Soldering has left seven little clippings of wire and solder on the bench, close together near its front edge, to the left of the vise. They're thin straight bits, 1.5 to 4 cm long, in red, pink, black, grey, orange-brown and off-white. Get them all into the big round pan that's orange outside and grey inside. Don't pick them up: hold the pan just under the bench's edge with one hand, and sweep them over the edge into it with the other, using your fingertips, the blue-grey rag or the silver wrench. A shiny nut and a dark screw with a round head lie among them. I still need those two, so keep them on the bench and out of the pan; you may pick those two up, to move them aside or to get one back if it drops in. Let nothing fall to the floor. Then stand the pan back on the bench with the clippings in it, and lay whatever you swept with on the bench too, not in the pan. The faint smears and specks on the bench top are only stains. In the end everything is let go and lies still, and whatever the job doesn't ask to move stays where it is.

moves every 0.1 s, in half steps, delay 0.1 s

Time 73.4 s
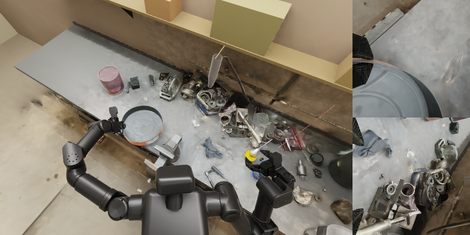C561 R603757334470558576592495539095e592771237 L392808401489590541598501522004e376714302

L480486461
L467488447
L483488468
L485486472
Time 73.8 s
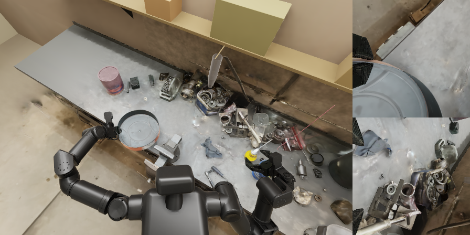C561 R603757334470558576592495539095e592771237 L386808391490590541598501522004e370715293

L479486459
L469490446
L484488470
L485488472
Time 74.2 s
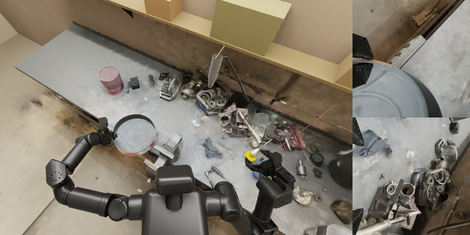C561 R603757334470558576592495539095e592771237 L379808381489590541598501522004e366715282

L478486462
L467488447
L485488472
L486486473
